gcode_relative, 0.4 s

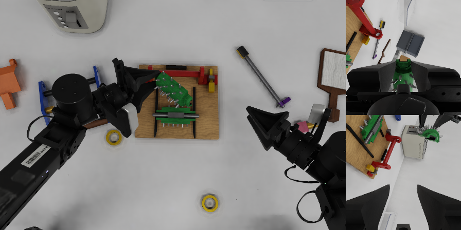R 303 -162 187, 66 68 -31, 14 29 95, 45. L 382 45 187, 51 -84 -22, 39 0 92, 27. Camera 160 5 759, 24 0 -97, 2 -100 0

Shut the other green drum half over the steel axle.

T1 G91 G1 X-9.0 Y-44.8 Z-4.0 A-5.9 B3.0 C-9.5 S45.7
T2 G91 G1 X6.2 Y-9.0 Z-19.7 A3.5 B10.5 C4.4 S0.3
